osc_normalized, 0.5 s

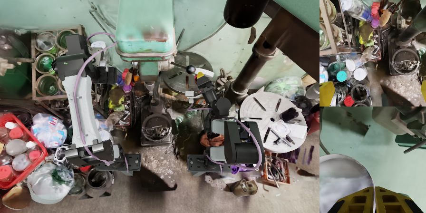R 342 -154 641, 87 39 29, -44 39 81, 2. L 276 269 704, 51 2 -86, 1 -100 -2, 94. Camera -157 28 1288, 46 0 -89, 1 -100 1

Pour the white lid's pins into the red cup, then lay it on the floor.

[0.117, -0.034, -0.079, 0.095, 0.389, -0.035, 1.00, 0.000, 0.000, 0.000, 0.000, 0.000, 0.000, -1.00]
